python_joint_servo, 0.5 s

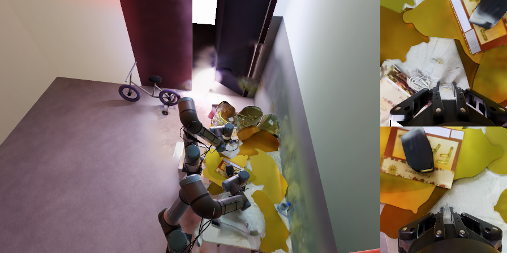R joints 126 -65 108 -130 -89 136, 363 129 16, -5 -2 -100, 99 -17 -4, 20. L joints 107 -93 147 -142 -90 243, 254 526 14, -2 0 -100, -72 -69 2, 37. Camera 102 -463 1626, -9 58 -81, 99 16 0
right.servo_j([2.206, -1.137, 1.889, -2.276, -1.557, 2.374])
right.gripper.move(0.020)
left.servo_j([1.861, -1.625, 2.557, -2.481, -1.564, 4.239])
left.gripper.move(0.037)

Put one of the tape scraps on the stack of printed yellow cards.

right.servo_j([2.206, -1.137, 1.889, -2.274, -1.557, 2.374])
right.gripper.move(0.000)
left.servo_j([1.858, -1.634, 2.555, -2.468, -1.564, 4.236])
left.gripper.move(0.000)
